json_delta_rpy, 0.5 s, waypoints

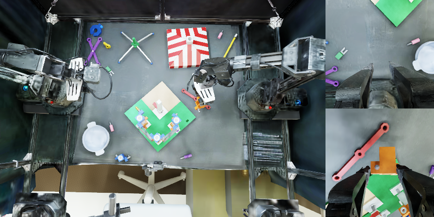R -20 -182 78, -33 -11 -94, -90 -27 34, 40. L -10 257 216, 0 -34 -94, -100 0 0, 25. Camera -218 -22 935, 18 1 -98, 3 -100 0

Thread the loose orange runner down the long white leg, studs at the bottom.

{"right": {"position": {"x": 86.5, "y": -41.6, "z": -8.1}, "rotation": {"roll": -33.2, "pitch": -4.0, "yaw": 1.8}, "grip": 0.00}, "left": {"position": {"x": -0.1, "y": 0.0, "z": 0.0}, "grip": 0.42}}
